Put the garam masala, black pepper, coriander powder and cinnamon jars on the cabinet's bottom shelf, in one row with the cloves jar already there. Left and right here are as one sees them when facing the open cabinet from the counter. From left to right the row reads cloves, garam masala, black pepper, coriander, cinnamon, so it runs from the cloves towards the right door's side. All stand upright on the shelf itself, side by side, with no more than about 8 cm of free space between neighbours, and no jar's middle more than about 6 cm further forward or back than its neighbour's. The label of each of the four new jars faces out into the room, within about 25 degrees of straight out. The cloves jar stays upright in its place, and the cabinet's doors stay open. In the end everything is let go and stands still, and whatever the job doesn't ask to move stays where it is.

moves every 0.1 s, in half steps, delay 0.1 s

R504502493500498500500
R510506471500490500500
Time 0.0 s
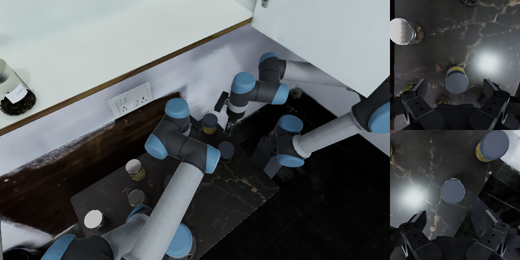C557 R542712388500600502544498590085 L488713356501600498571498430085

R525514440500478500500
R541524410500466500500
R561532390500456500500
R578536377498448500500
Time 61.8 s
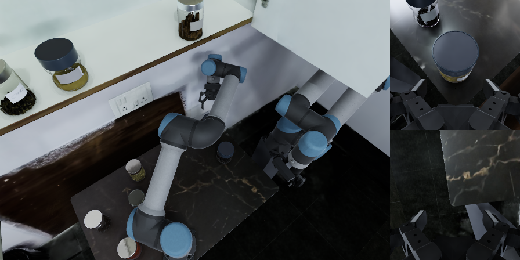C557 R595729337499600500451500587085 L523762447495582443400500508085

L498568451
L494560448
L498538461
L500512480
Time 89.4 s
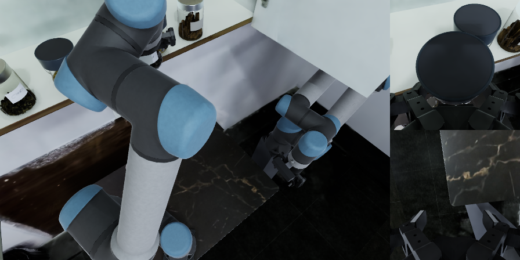C557 R595729337499600500451500587085 L468591367479576561595500532081

L470506508500484502490
L468506508500484500490
L468506508500486500490
L467504510500486500490
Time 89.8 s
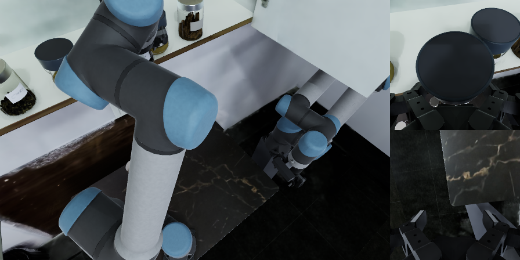C557 R595729337499600500451500587085 L462592368474576559591500541081

L469506510498486502490
L471506510498486500490
L470506508500486500490
L469504510500488500490
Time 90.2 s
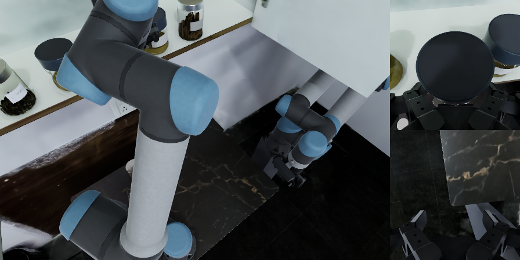C557 R595729337499600500451500587085 L456592369469577556587500549081

L469504510500488500490
L469504512500488500490
L471504512500488500490
L472506517500490500490
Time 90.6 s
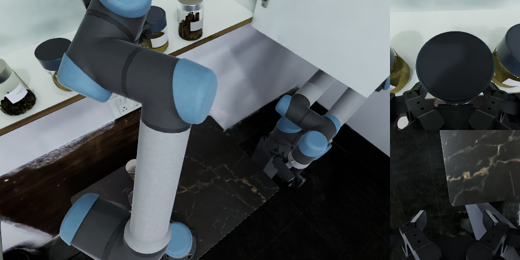C557 R595729337499600500451500587085 L451593371464576554584500555081

L474506519500492500490
L478510518
L482514517500496500490
L489516512
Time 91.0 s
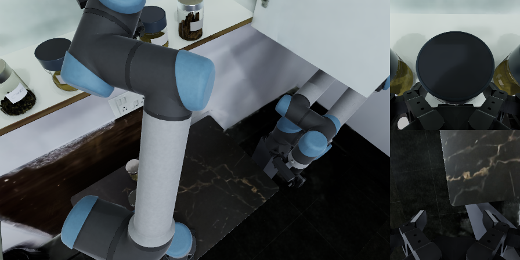C557 R595729337499600500451500587085 L447594374463576553581500558081

L493514507
L498510502
L498506500
L500500500500500500514
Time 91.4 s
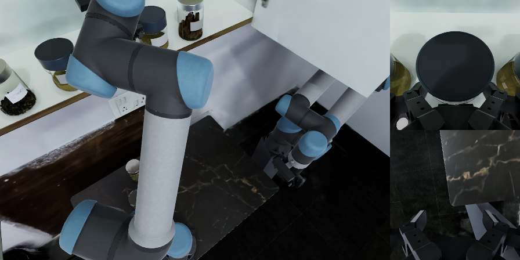C557 R595729337499600500451500587085 L446596375462576552581500559081

hold
hold
hold
hold
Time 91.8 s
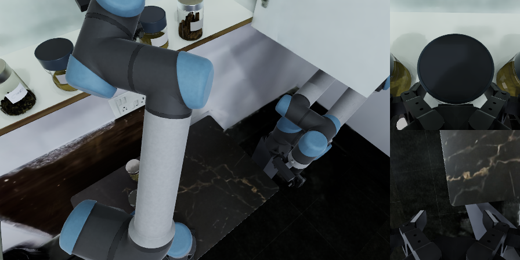C557 R595729337499600500451500587085 L446596375462576552581500559085

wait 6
L503502495
L506504491
L509500487
L509494486500502500500
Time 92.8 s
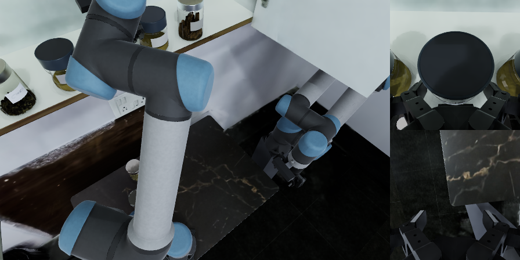C557 R595729337499600500451500587085 L447596374462576552581500559085

L514490480500506500500
L517492479500508500500
L513494484
L511492486500506500500
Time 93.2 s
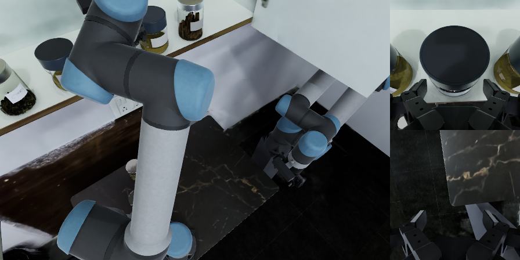C557 R595729337499600500451500587085 L449595370464577553583500556085

L509490484500506500500
L511490484500508500500
L512486482500510500500
L514484480500512500500
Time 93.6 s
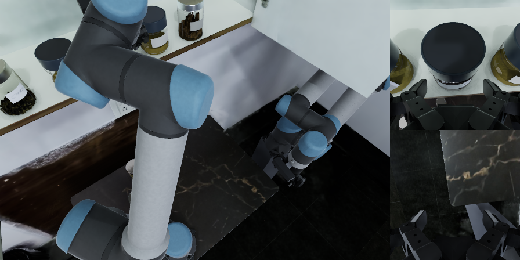C557 R595729337499600500451500587085 L451594368466577555585500552085

L517478477500512500500
L517480477500510500500
L517476479500510500500
L514478480500510500500
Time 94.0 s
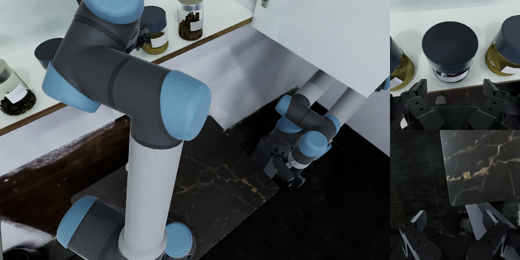C557 R595729337499600500451500587085 L454590364470577557589500546085

L509484487
L505494495
hold
hold
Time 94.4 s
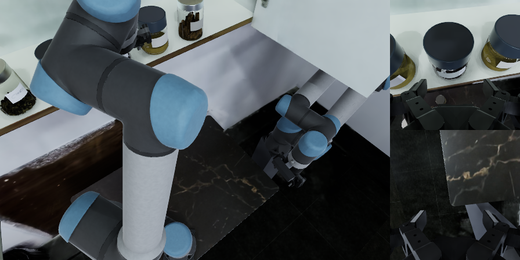C557 R595729337499600500451500587085 L455588362472577558590500544085

hold
hold
hold
hold
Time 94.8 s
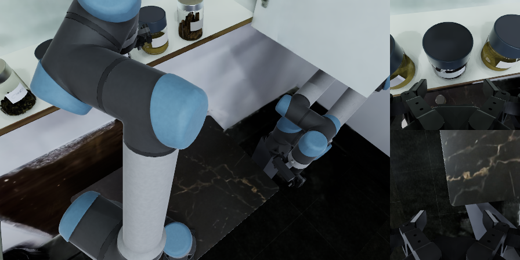C557 R595729337499600500451500587085 L455588362472577558590500544085

hold
hold
hold
hold
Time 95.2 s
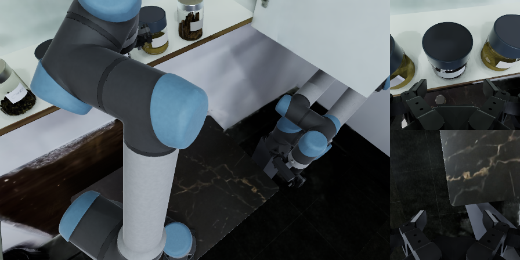C557 R595729337499600500451500587085 L455588363472577558590500544085

hold
hold
hold
hold
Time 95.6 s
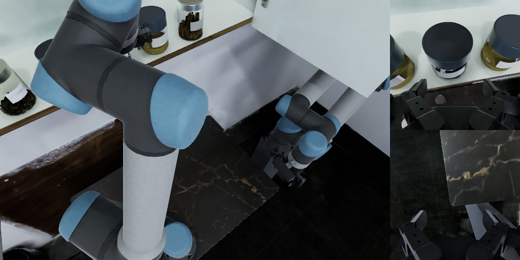C557 R595729337499600500451500587085 L455588363472577558590500544085

done
